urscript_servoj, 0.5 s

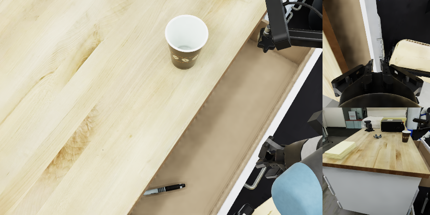R joints -271 -105 143 -117 -75 -18, 192 -254 185, 26 18 -95, -93 -23 -30, 22. Camera 167 30 963, 31 -21 -93, -56 -83 0
servoj([-4.7365, -1.8350, 2.4953, -2.0335, -1.3080, -0.3063])
rq_move(188)

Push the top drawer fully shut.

servoj([-4.8987, -1.7290, 2.5231, -2.1135, -1.2107, -0.6226])
rq_move(189)
